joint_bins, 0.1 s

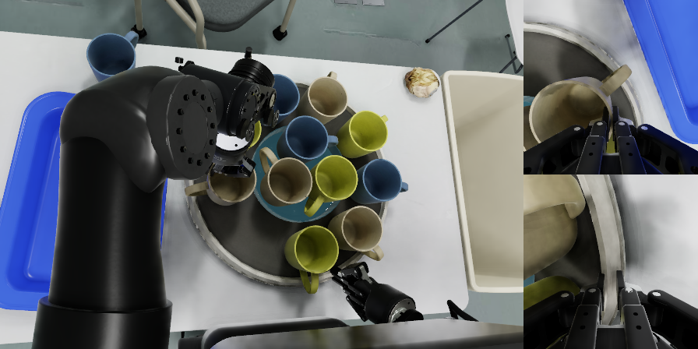R joints -13 -30 27 103 128 28 16, 131 -166 35, 40 31 -86, -80 -34 -49, 14. L joints -99 -4 44 -64 17 -46 21, 323 114 132, -12 2 -99, 44 90 -3, 6. Camera 149 207 874, 21 -24 -95, 0 -97 24

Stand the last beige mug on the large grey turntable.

128 128 128 128 128 128 128 40 134 130 120 130 133 127 134 0
